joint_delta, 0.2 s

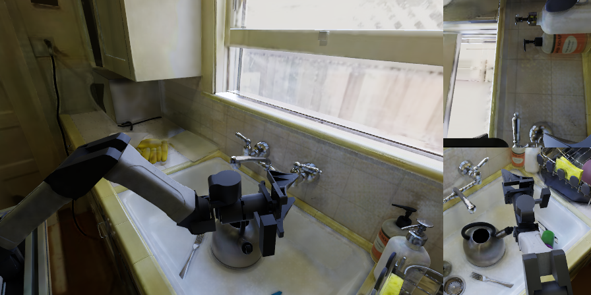R joints -33 140 95 51 -1 90, 597 -327 360, 85 -52 10, 9 -5 -99, 73. Camera 164 -546 699, 58 67 -46, 77 -64 4

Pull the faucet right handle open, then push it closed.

done
